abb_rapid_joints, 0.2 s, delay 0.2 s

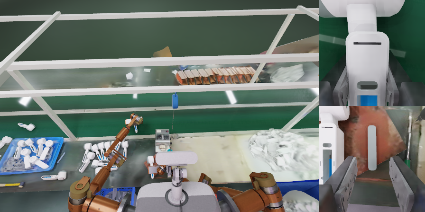R joints 163 -116 -123 -89 -16 116 45, 282 66 125, 38 3 -92, 8 -100 0, 25. L joints -2 85 -61 -42 -16 79 -45, 732 287 31, 32 7 -94, 20 -98 0, 18. Camera -113 63 1297, 65 -1 -76, -3 -100 -1
T_ROB_R: MoveAbsJ [162.6,-115.7,-122.7,-89.0,-16.1,115.9,45.4], vmax, fine, tool0;
T_ROB_R: g_MoveTo 25.2;
T_ROB_L: MoveAbsJ [-2.4,84.9,-61.3,-42.3,-15.8,78.8,-44.9], vmax, fine, tool0;
T_ROB_L: g_MoveTo 18.2;

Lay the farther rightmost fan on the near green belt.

T_ROB_R: g_MoveTo 25.1;
T_ROB_L: MoveAbsJ [-2.3,84.9,-61.2,-42.1,-15.7,78.7,-44.9], vmax, fine, tool0;
T_ROB_L: g_MoveTo 11.8;
